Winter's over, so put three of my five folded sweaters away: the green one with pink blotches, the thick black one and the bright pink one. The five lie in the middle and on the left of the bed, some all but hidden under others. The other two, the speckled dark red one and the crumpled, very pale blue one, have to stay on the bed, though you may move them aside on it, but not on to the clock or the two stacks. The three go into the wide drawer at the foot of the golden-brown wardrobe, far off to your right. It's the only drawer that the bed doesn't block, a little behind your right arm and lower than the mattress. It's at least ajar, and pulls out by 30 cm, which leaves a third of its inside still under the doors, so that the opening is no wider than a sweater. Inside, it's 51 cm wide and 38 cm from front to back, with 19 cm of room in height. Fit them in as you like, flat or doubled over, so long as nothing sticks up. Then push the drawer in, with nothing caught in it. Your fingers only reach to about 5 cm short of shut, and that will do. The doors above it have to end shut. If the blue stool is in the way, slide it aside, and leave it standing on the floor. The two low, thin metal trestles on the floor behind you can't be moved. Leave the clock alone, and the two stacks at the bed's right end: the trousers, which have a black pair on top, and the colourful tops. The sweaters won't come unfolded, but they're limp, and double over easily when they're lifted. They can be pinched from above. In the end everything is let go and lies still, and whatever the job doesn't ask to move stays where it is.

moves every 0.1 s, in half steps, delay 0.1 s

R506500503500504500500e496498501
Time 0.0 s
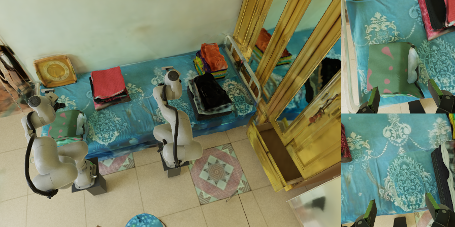C559 R493850518490588546597500522088e514806369 L295853471488589544598502522087e348804332

R523500510499516504500e481492503
R550500518499530506500e460484508
R579502526499544508500e441474515
R599502527498558512500e427466525
R617504526498568514500e418462536
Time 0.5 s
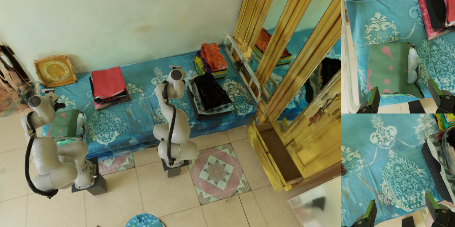C559 R505850521496588547600507495088e506803371 L295853471488589544598502522087e348804332

R636506521500576514500e414460547
R654508511504584517500e414458560
R667510495505588517500e421460569
R676512476505592519500e429460580
R680514461507594519500e444460590
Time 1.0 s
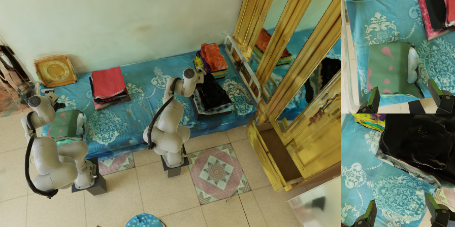C559 R545852523517588544565523428088e486793385 L295853471488589544598502522087e348804332

R680516445509594518500e457462595
R675520426512592514500e472468593
R663522412514588514500e486472589
R651522402514582512500e499474583
R633522397515576510500e511478575
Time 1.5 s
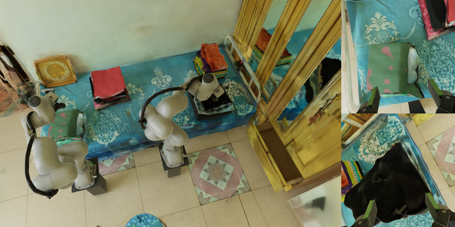C559 R590857503535588531484538409088e478785407 L295853471488589544598502522087e348804332

R612520400513570508500e517482563
R590520404511560506500e518486551
R571516420509548505500e520490540
R550512441508534503500e516492527
R527506468504518501500e510496516
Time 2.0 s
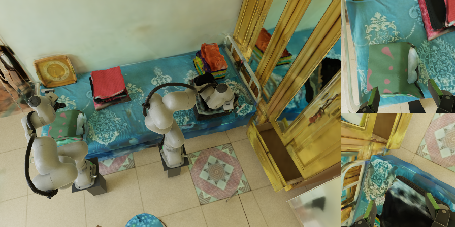C559 R616862478543588518436544437088e481781421 L295853471488589544598502522087e348804332

R510502489500506500500e503498507
hold
hold
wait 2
R506500501e506498503
R518504503502502500500e519496509
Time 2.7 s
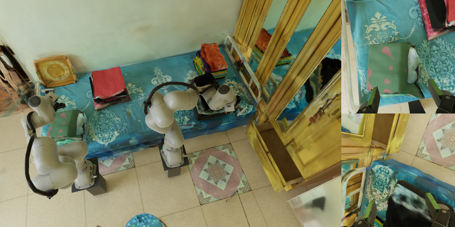C559 R618863475544588517433544441088e484780423 L295853471488589544598502522087e348804332

R538508504504504503500e540492516
R562516507504504503500e565488526
R580522508504504503500e586488533
R594532506506506503500e599494538
R605544504508508503500e612502537
